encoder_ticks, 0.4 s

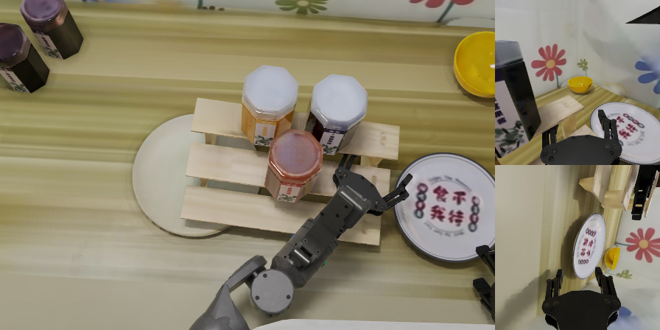R joints -55 17 15 -118 -75 -19 12, 256 -277 60, 75 24 -62, 59 19 79, 61. L joints 3 10 49 -82 -4 -16 9, 395 -122 114, 78 -63 -2, -63 -77 -2, 72. Camera 119 65 894, 32 2 -95, 5 -100 0
1417,2246,2218,702,1193,1833,2181,61,2077,2159,2610,1113,2000,1867,2151,72

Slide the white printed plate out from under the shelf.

1411,2248,2227,685,1210,1829,2197,69,2065,2167,2628,1127,1990,1864,2169,72
